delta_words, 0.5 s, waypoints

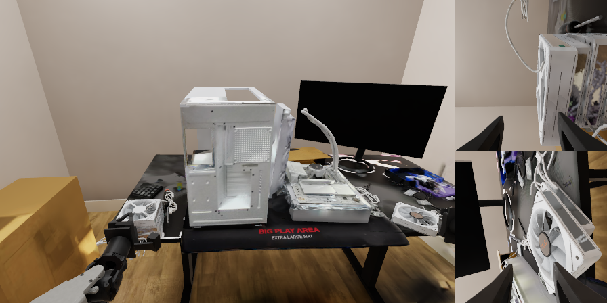R 681 471 584, 28 37 88, -11 93 -35, 36. L -297 455 553, -8 1 100, 0 100 -1, 50. Base. Camera 572, 0 38 93, 100 0 0

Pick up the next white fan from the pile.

R left 14 down 36 near 32 tipaway 15 tipright 5 open 18 L down 3 tipaway 0 open 1
